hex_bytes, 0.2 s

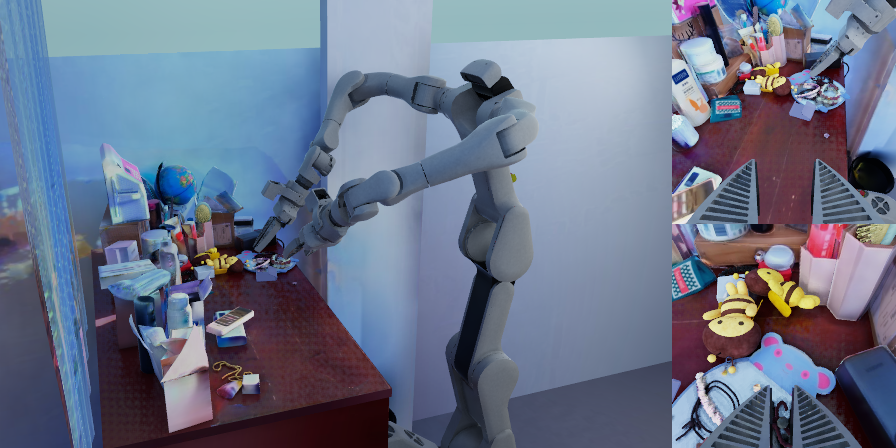R -248 805 2002, -58 80 -17, -27 1 96, 19. L -100 672 1621, -45 64 62, 84 6 54, 54. Camera 853, 0 34 94, 100 0 0

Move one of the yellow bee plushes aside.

92478D7687FC7FA807D308008008008008008008B8
